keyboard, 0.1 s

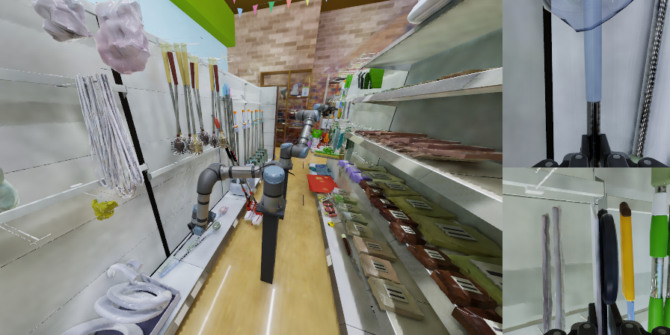R 1089 -6 2018, 96 9 26, -25 -2 97, 15. L -515 1026 1012, -29 95 10, 91 31 -29, 12. Camera 1093, 0 37 93, 100 0 0

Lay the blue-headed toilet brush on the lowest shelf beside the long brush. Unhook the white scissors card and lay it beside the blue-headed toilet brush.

R> a8 w3 x15 L> d21 r13 w9 i1 e1 j3 x12
